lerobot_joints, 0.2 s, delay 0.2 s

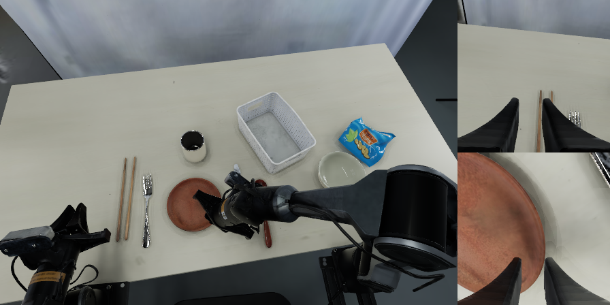R joints 63 101 -45 11 17 91, 159 10 41, 15 33 -93, -62 -70 -35, 16. L joints 9 4 -1 -21 23 17, 181 291 177, 95 0 -31, 2 -100 8, 16. Camera -8 -2 718, 46 -6 -89, -14 -99 0
{"right_j1.pos": 62.8, "right_j2.pos": 101.2, "right_j3.pos": -45.0, "right_j4.pos": 11.2, "right_j5.pos": 17.5, "right_j6.pos": 91.2, "right_grip.pos": 16, "left_j1.pos": 9.1, "left_j2.pos": 4.2, "left_j3.pos": -0.8, "left_j4.pos": -21.5, "left_j5.pos": 23.2, "left_j6.pos": 16.5, "left_grip.pos": 16}

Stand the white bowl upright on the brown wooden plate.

{"right_j1.pos": 60.5, "right_j2.pos": 90.9, "right_j3.pos": -43.9, "right_j4.pos": 8.2, "right_j5.pos": 28.3, "right_j6.pos": 92.3, "right_grip.pos": 17, "left_j1.pos": 9.1, "left_j2.pos": 4.2, "left_j3.pos": -0.8, "left_j4.pos": -21.5, "left_j5.pos": 23.2, "left_j6.pos": 16.5, "left_grip.pos": 17}
